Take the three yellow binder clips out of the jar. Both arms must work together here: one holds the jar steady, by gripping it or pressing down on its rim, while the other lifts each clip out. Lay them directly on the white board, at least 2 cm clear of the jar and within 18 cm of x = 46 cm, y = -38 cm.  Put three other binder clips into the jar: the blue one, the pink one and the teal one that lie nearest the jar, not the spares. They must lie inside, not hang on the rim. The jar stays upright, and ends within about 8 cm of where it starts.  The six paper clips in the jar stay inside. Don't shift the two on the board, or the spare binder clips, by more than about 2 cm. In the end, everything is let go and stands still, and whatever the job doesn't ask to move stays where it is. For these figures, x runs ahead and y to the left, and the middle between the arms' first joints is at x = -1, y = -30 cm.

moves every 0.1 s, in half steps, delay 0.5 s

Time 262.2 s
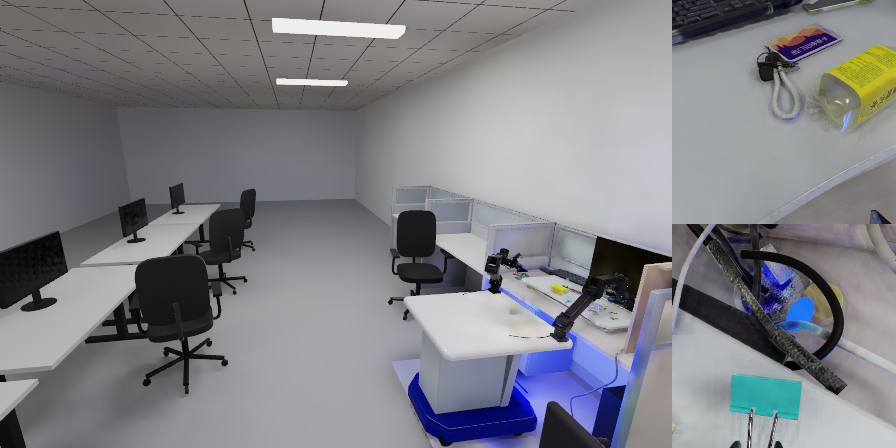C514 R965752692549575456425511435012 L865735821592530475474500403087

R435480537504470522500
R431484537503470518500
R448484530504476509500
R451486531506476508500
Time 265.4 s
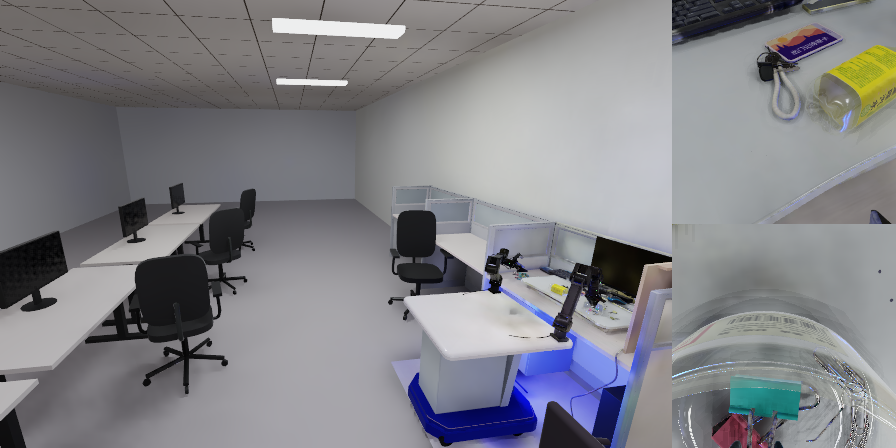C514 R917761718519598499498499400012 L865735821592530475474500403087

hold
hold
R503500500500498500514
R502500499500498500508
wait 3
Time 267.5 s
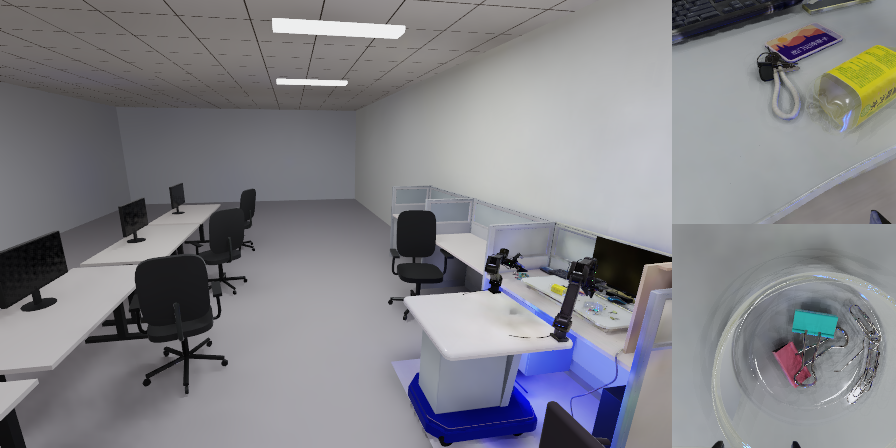C514 R909744726524597505518500402025 L865735821592530475474500403087

R469498539503478488500
R481496526503486490500
R488496518501490492500
R487496519501490492500
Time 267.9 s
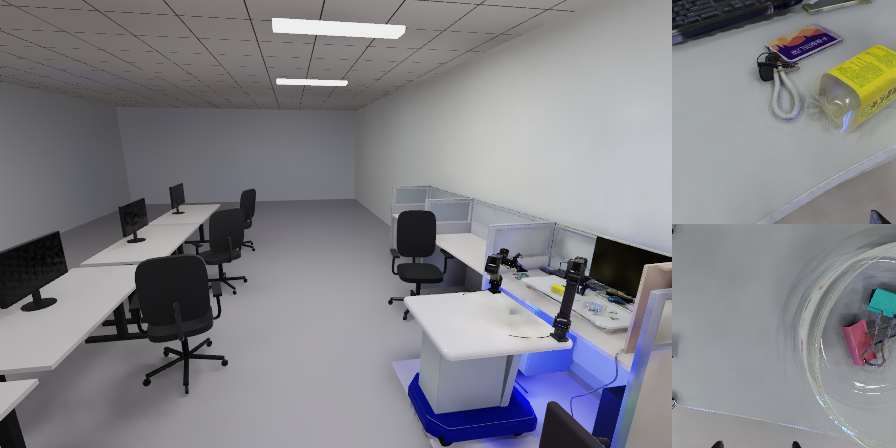C514 R903745733529595510532500405025 L865735821592530475474500403087

R485496521503490493500
R488496518503492493500
R492496513501494494500
R492496513501494494500
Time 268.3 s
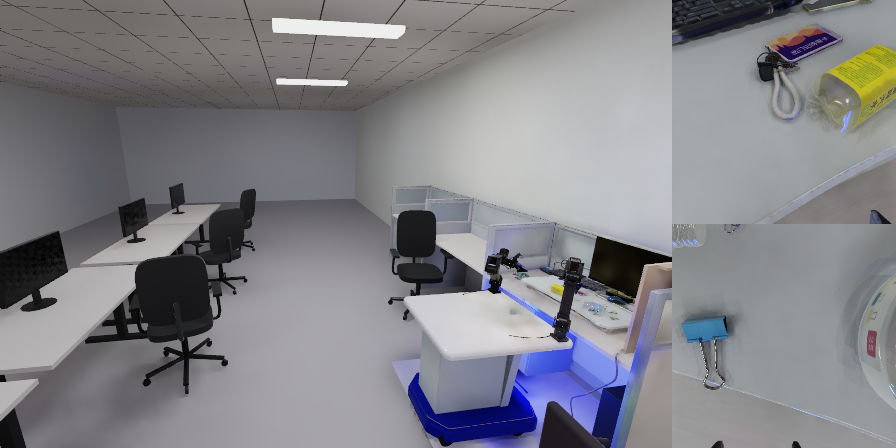C514 R898745739532594515543500410025 L865735821592530475474500403087

R491498511502494496500
R491498511502494496500
R494496512502494496500
R496496508
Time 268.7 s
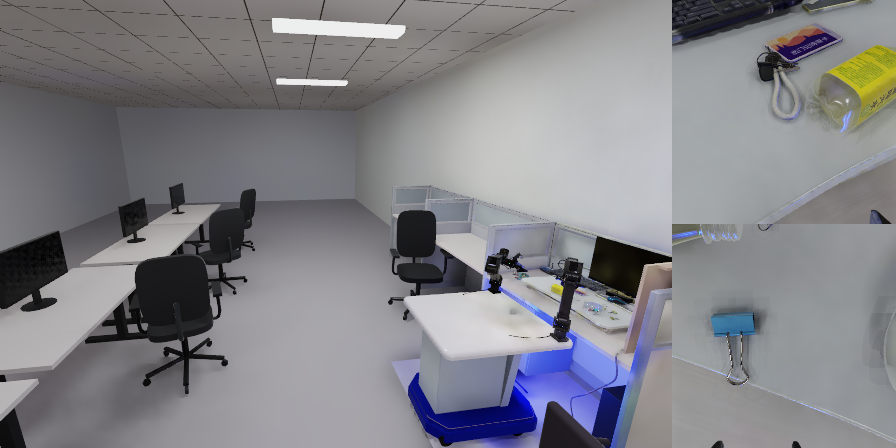C514 R895746742533593518548500412025 L865735821592530475474500403087

R500496503
R501496502
R501496502
R501496502
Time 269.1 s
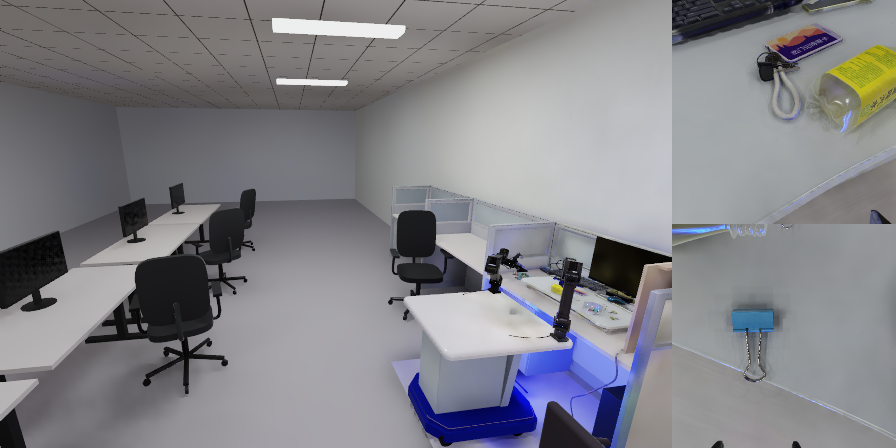C514 R893746744534592520552500414025 L865735821592530475474500403087

R501496502
R501496502
R501496502
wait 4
R510522507491500511500
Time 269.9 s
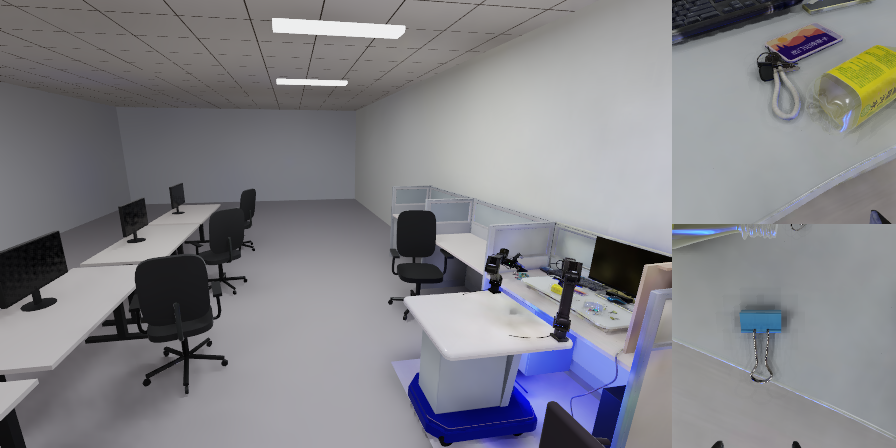C514 R893746745534592520552500415025 L865735821592530475474500403087

R519546516485500523500
R519568516478498535500
R517566510478498538500
R506542505485498528500
R500534503489498523500
R501532504491498519500
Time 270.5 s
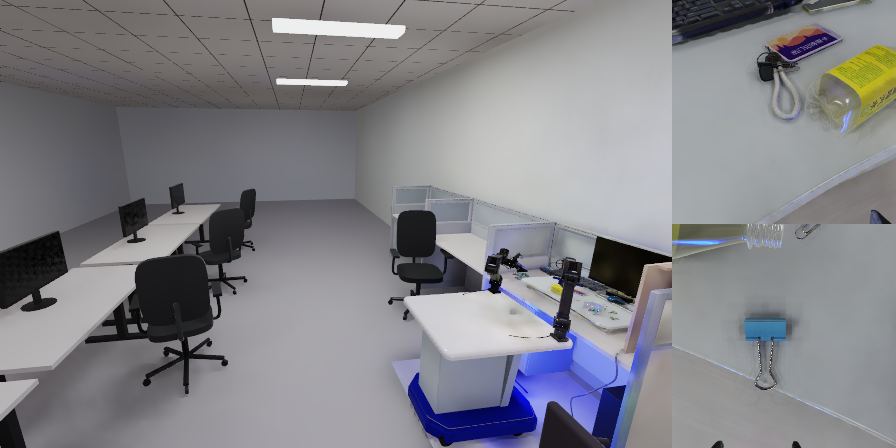C514 R895748748530594517553499415025 L865735821592530475474500403087

R501536502490500517500
R496532498492500513500
R496524498496500508500
R496520498
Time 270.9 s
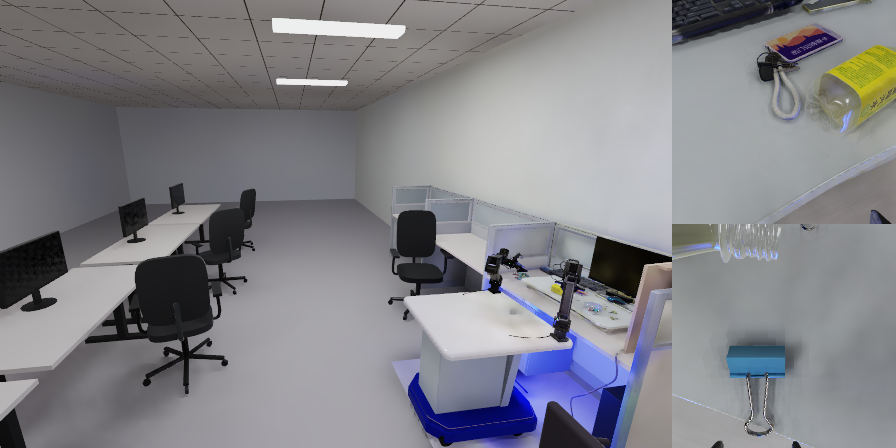C514 R899757749513599507553499415025 L865735821592530475474500403087

R496522498
R496522498
R497520500
R497518500
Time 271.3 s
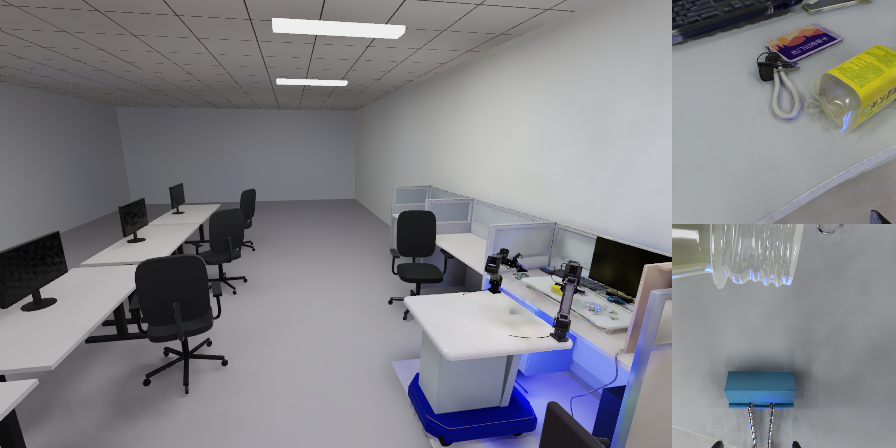C514 R900763750507600503553499415025 L865735821592530475474500403087

R497514500
R497510500
R497506500501500504495
R496506498501500504495
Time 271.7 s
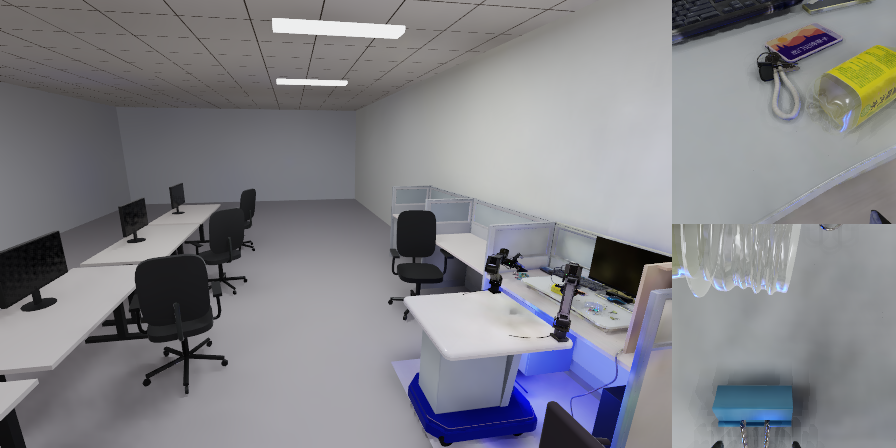C514 R900766750507600503553499415025 L865735821592530475474500403087

R496506498501500504491
R496506498498500504491
R495506496498500504491
R493506497498500504493
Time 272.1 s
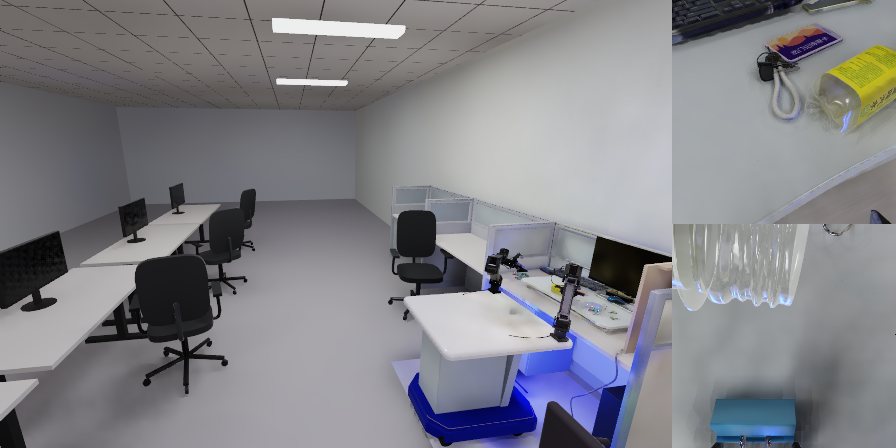C514 R900767750507600503553499415023 L865735821592530475474500403087

R493506497498500504495
R493506497498500504495
R493506497498500504495
R493506497498500504506
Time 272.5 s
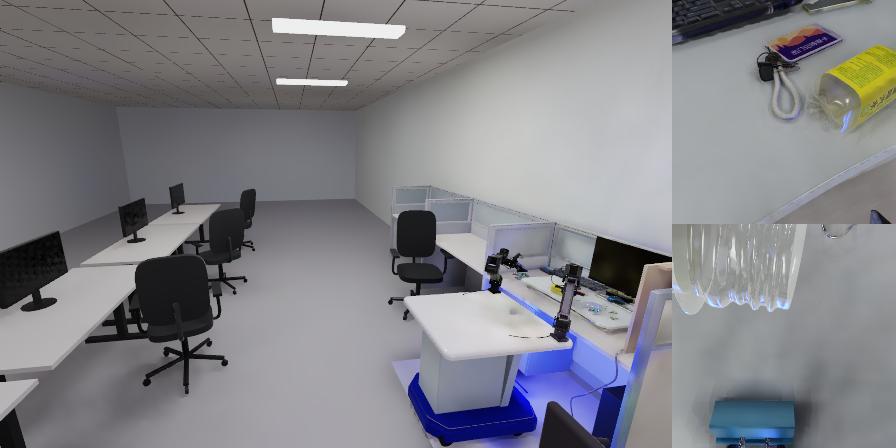C514 R900767750507600504553499415011 L865735821592530475474500403087

R493506497
R495506496
R494506499
R496504498
